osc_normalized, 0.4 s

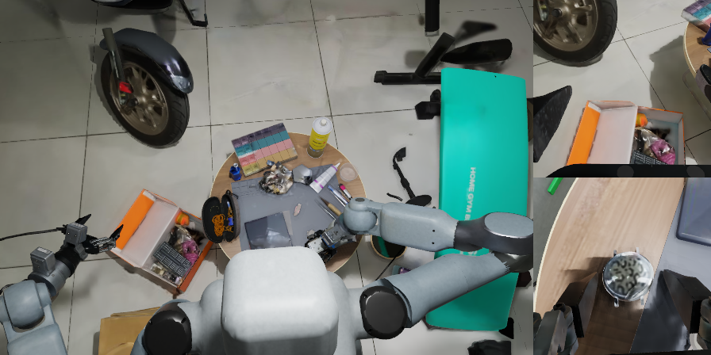R 183 -143 16, -22 41 -88, 88 47 0, 57. L 298 457 264, 75 -31 -58, -37 -93 1, 101. Camera 27 14 1258, 34 -2 -94, -8 -100 0

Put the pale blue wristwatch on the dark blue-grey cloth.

[0.001, 0.000, -0.051, 0.003, -0.002, 0.003, -0.12, 0.000, 0.000, 0.000, 0.000, 0.000, 0.000, -1.00]
